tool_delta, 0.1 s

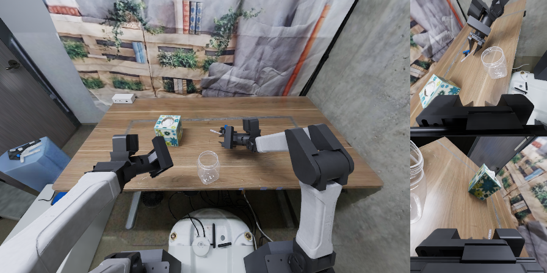R 74 571 528, -83 38 41, 8 -64 76, 26. L -152 494 334, 60 56 57, 39 42 -82, 28. Camera 627, -1 72 69, 100 1 0

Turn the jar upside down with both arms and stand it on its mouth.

R531482470498519474502 L501523520491515526493
